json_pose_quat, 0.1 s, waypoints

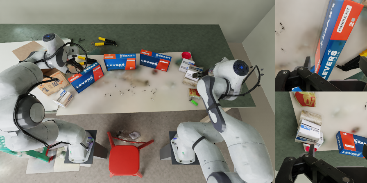R 344 -437 379, 46 2 -89, -2 100 1, 88. L 478 417 272, 14 -7 -99, 52 85 1, 88. Camera -170 -18 1146, 46 -1 -89, 0 -100 2
{"right": {"position": [0.344, -0.437, 0.379], "rotation": [0.237, -0.009, 0.971, 0.007], "gripper": 0.088}, "left": {"position": [0.478, 0.417, 0.272], "rotation": [0.080, 0.271, 0.959, -0.015], "gripper": 0.088}}

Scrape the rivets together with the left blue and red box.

{"left": {"position": [0.516, 0.412, 0.232], "rotation": [0.029, 0.350, 0.936, -0.027]}}
